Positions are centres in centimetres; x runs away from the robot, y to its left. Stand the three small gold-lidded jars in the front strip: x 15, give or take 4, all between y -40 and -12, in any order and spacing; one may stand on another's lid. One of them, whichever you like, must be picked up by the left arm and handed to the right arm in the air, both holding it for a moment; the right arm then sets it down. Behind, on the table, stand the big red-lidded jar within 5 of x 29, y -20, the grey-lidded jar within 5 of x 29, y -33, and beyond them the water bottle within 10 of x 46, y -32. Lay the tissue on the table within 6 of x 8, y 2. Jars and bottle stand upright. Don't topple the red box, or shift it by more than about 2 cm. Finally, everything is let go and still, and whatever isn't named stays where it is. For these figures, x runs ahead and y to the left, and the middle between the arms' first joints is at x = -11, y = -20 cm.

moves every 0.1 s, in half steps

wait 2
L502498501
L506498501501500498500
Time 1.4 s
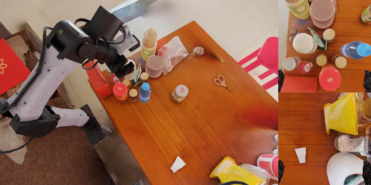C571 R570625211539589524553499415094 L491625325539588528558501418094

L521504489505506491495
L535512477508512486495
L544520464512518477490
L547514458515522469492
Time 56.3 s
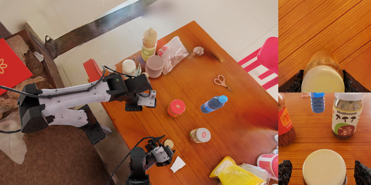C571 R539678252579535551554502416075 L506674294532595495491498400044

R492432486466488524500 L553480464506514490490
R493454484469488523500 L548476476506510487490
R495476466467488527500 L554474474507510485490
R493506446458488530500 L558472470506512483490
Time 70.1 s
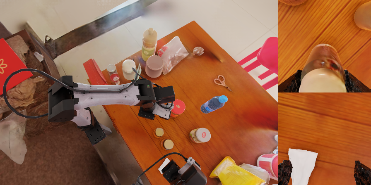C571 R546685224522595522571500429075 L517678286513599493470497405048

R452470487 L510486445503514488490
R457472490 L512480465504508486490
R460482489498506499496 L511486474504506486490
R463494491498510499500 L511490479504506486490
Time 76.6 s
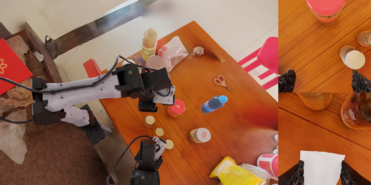C571 R517687243518594529585501447044 L520652294534594502492505400067

R469478542500488500490 L492414547495464481500
R473478540500488500490 L493420542496468483500
R472478541503488499490 L493414545495468481500
R472478546503486499490 L492412547494468482500
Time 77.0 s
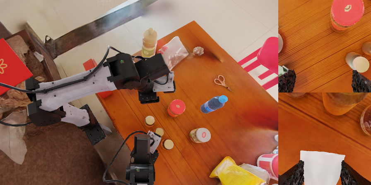C571 R512687248515594529588500453044 L520643302541591507507504400067

R472478549503486499490 L490416546494468482500
R474478554504486500490 L493416545494472482500
R474478554504484500490 L496424545492474486500
R472478556504482500490 L500426545492476486500
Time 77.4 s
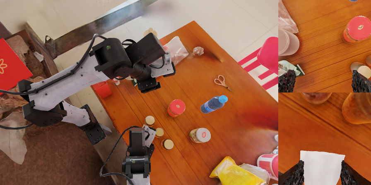C571 R508687254514595528591499458043 L520629310549586515522505402067

R466478566506478501490 L503452530491482492500
R462480573506474501490 L499480509490490496500
R456482579506472501490 L496496495490496501500
R452482581505470503490 L498498496490496501500
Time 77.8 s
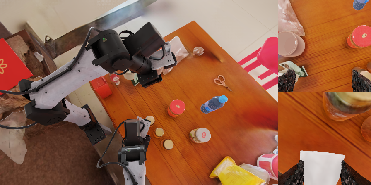C571 R504687262512595529594498467043 L520626313550585517526504404067

R450482580505468503490 L499496497491496499500
R450484580504468505490 L499496497491498499500
R450486577504468505490 L501494498492498497500
R448488576504468505490 L502492497
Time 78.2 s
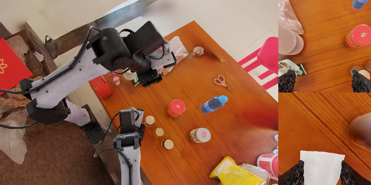C571 R498687273510595531598497478043 L520626313549586515527501404067

R446488575504468505490 L502496497
R446488575501470506490
R446490575501470506490
R449494572500472504490
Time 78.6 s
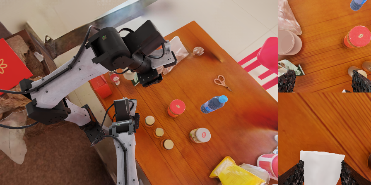C571 R492687285506594533599498489043 L520625313550585514527500404067

R449502563497472505490
R450506558495472504490
R452510550495474504490
R455512543493476503490
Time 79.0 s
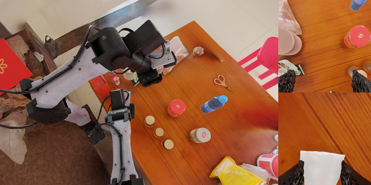C571 R486689295503594535600498498043 L520625313550585514527500404067

R462516531492480505490
R469518523492482505490
R477520511494486506490
R480518506495488504490
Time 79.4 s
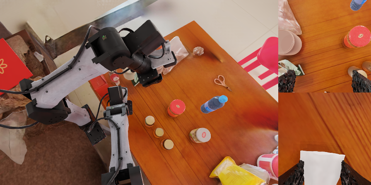C571 R484692299502594533600497503043 L520625313550585514527500404067

R482520503497488505490
R483524504497490505490
R483520504497490505490
R486518500497492505490
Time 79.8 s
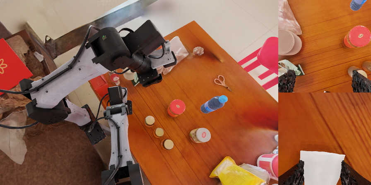C571 R483694299501594533600497504043 L520625313550585514527500404067

R487514499497492505528
R486512500497492505528
R487512499497492505524
R485512498497492505500
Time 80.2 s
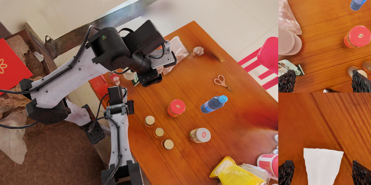C571 R483694299501594533600498504070 L520625313550585514527500404067

R487510499497492505500
R491506499498494503500
R496484495
R499462490497498501500
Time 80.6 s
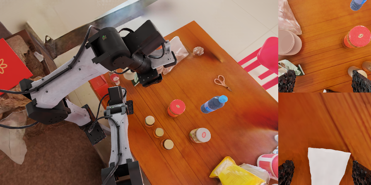C571 R482696299498595532600500507070 L520625313550585514527500404067

R502436489503500499500
R503416488507500500500
R504400490513500501500
R503394495516502501500
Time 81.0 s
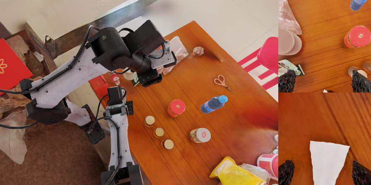C571 R482692297498595532600500508070 L520625313550585514527500404067

R505400491518502502500
R505420484512502500500
R508434479510502499500
R509444475507502500500
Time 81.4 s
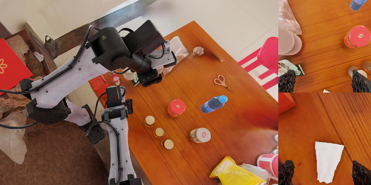C571 R481684297496593537600501509070 L520625313550585514527500404067

R510448473506502499500
R509446477508502498500
R510444480508502498500
R510448480508502498500
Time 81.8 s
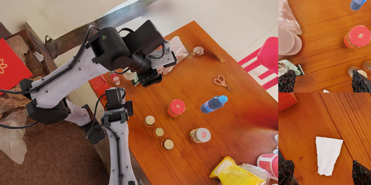C571 R481682296496592539600501509070 L520625313550586514527500404067

R509452485507502500500
R509458485506502499500
R507462488506504499500
R510462487506504499500
R510462487506504499500
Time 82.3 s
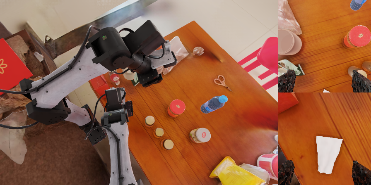C571 R481681295496592539600501509070 L520625313550586514527500404067

R509462489506504499500
R508464491
R507478493
R506494494
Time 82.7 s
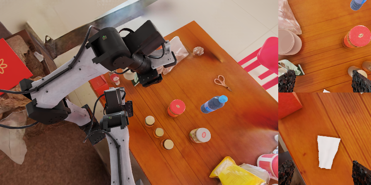C571 R482675294495590542600501509070 L520625313550586514527500404067

R507506497
R506508499
R504506500
R502504501
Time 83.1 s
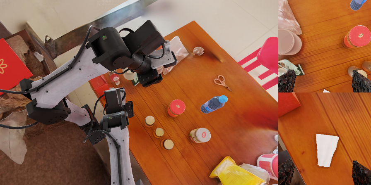C571 R482675294496591542600500508070 L520625313550586514527500404067

R502504501
R500504500
R499504502
R499504502
R499504502
R499504502
R499504502
R499504502
R499504502
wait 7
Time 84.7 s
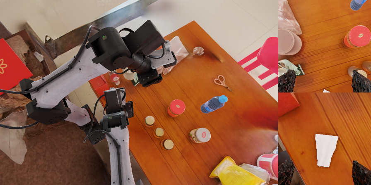C571 R482676294497591542600500507071 L520625313550586514527500404067

hold
hold
hold
hold
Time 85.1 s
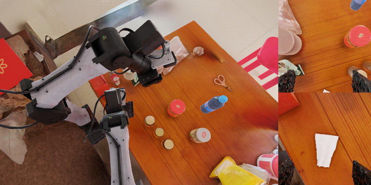C571 R482676294497591541600500507071 L520625313550586514527500404067

hold
hold
hold
hold
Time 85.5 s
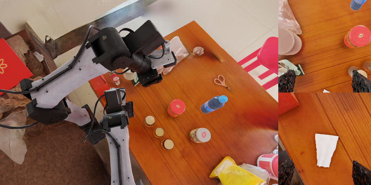C571 R482676294497591541600500507071 L520625313550586514527500404067

done
